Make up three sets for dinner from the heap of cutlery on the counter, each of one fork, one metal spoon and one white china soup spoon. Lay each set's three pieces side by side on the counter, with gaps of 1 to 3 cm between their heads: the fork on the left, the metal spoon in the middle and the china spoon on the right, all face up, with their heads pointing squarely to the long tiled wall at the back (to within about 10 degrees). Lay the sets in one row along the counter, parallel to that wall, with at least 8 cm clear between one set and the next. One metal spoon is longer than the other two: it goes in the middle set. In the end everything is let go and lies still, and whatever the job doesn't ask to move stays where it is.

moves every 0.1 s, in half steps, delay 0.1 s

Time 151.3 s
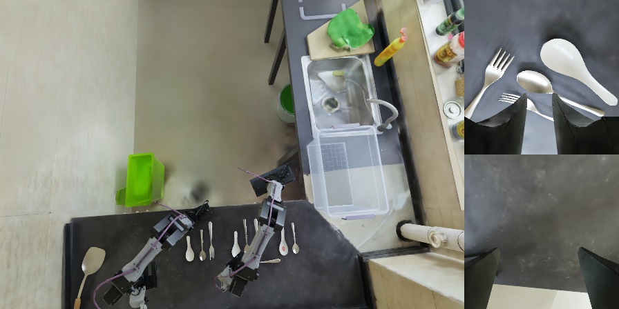C580 R405806171508596473402503478086 L516822180483598491441497581027

L574464471489562514500
L570464474489562514500
L561462470488558516500
L545460471486548515500
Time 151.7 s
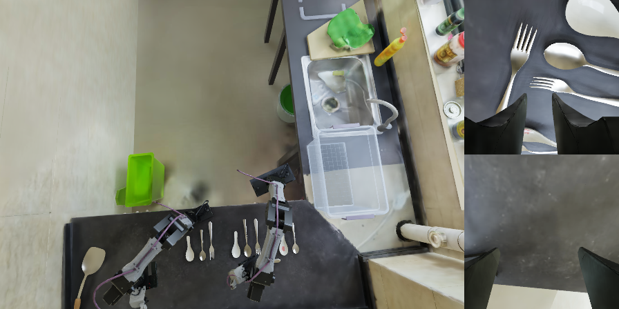C580 R405806171508596473402503478086 L528821178477597497461494592027

L533460465484542515500
L527466467485534513500
L524470469488530512500
L522478473490524511500
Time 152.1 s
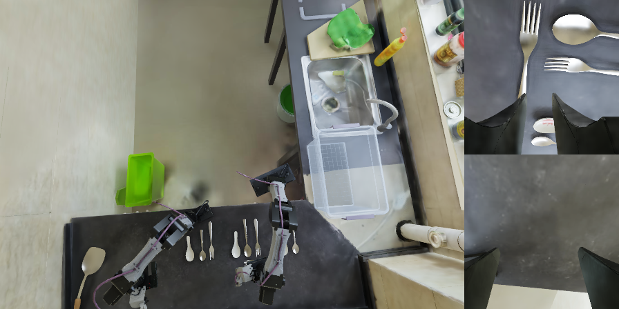C580 R405806171508596473402503478086 L534818176472596499480495598027

L519482474493520510500
L513486477494516508500
L513486477494514508500
L515484478494512508500
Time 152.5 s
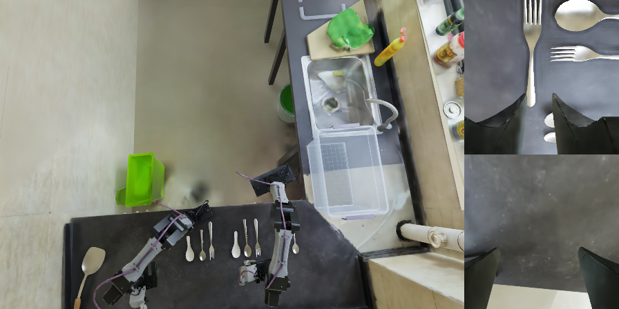C580 R405806171508596473402503478086 L537817174470596501489496599027

L518484477494512508500
L515484478494510508500
L507486481495506506500
L503486484495504506500
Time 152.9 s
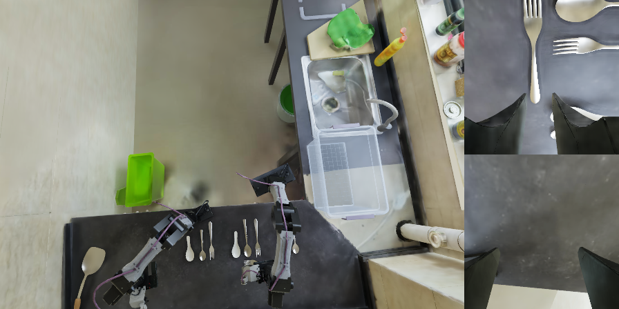C580 R405806171508596473402503478086 L540817173469595502495496600027

L501486485495502506500
L501486485495500506500
L501486485495500506500
L501490489497500505500
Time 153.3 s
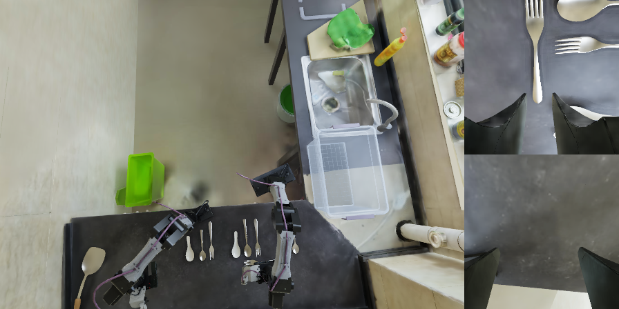C580 R405806171508596473402503478086 L539816173469595501496497600027

L501494494
hold
hold
hold
